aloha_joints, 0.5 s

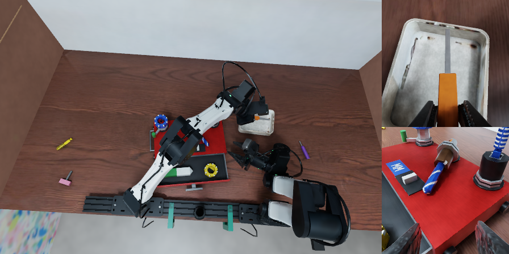R joints -3 81 7 42 -60 -30, 245 -116 101, 47 84 -27, 87 -49 2, 45. L joints -43 141 120 -36 27 36, 399 -206 88, 7 -66 -75, -100 -8 -2, 14. Camera -15 52 931, 38 1 -92, 7 -100 1
[-0.754, 2.458, 2.092, -0.623, 0.476, 0.628, 0.14, -0.046, 1.419, 0.114, 0.741, -1.048, -0.523, 0.45]

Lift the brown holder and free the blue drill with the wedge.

[-0.757, 2.498, 1.995, -0.508, 0.472, 0.638, 0.00, -0.046, 1.419, 0.114, 0.741, -1.048, -0.523, 0.45]
